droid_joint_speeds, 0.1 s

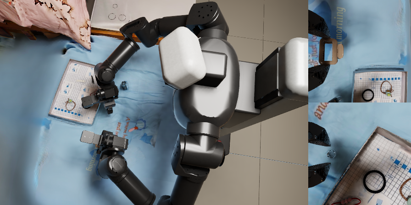R joints -61 -12 80 -69 -107 55 -50, 449 22 59, 20 9 -98, 49 -87 2, 36. L joints -12 50 -18 -123 113 55 75, 413 226 190, 48 -3 -88, -6 -100 0, 55. Camera 137 279 1263, 4 -26 -96, -99 -16 0

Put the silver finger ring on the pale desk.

[0.00, 0.05, 0.04, 0.10, 0.08, -0.03, 0.11, 0.62, 0.00, 0.00, 0.00, 0.00, 0.00, 0.00, 0.00, 0.85]
